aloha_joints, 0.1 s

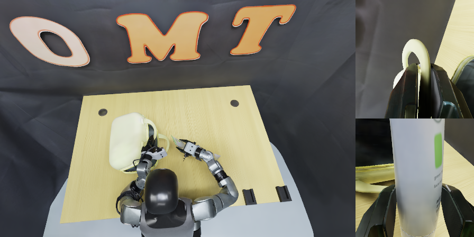R joints -35 -49 20 -6 29 5 35, 341 -70 157, 55 80 -24, 83 -47 31, 37. L joints -41 23 -34 -40 78 52 -57, 348 66 237, 96 -23 -15, -20 -23 -95, 9. Camera -84 -29 1156, 50 -3 -86, -5 -100 1
[-0.717, 0.409, -0.587, -0.704, 1.355, 0.912, -0.986, 0.11, -0.610, -0.863, 0.341, -0.107, 0.510, 0.090, 0.618, 0.45]

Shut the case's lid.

[-0.757, 0.470, -0.287, -0.814, 1.085, 0.920, -1.049, 0.05, -0.610, -0.863, 0.341, -0.107, 0.510, 0.090, 0.618, 0.30]
